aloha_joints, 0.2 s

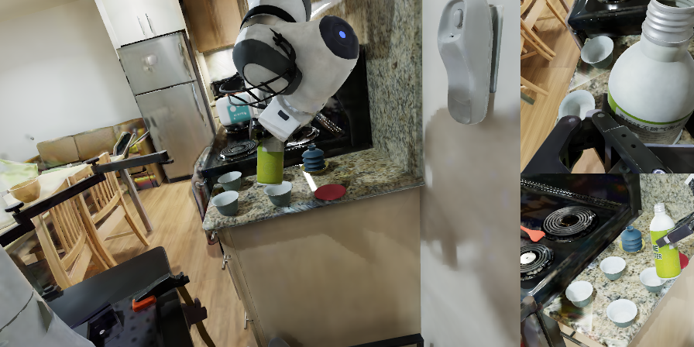R joints -20 19 24 -126 63 126 67, 530 204 192, 1 81 -58, 92 -24 -31, 64. Camera 229 -386 393, 36 85 -38, 85 -47 -23
[-0.350, 0.329, 0.421, -2.207, 1.092, 2.193, 1.178, 0.73]

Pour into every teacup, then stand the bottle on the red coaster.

[-0.375, 0.473, 0.426, -2.069, 1.231, 2.265, 0.960, 0.27]
